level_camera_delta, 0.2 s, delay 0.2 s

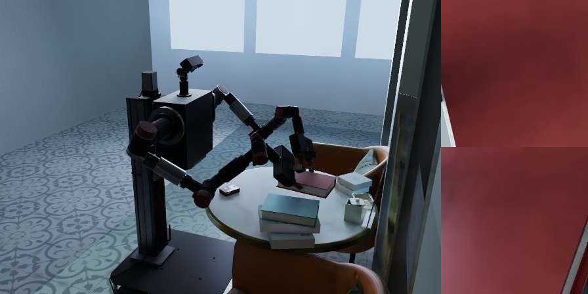R 326 705 1543, 64 67 37, -9 55 -83, 70. L 381 710 1639, 12 72 -68, -63 -48 -62, 70. Base. Head 0 52. Camera 909, 0 34 94, 100 0 0

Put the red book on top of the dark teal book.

R451503419501491501500 L445506423501492501500 B500500500 E500500
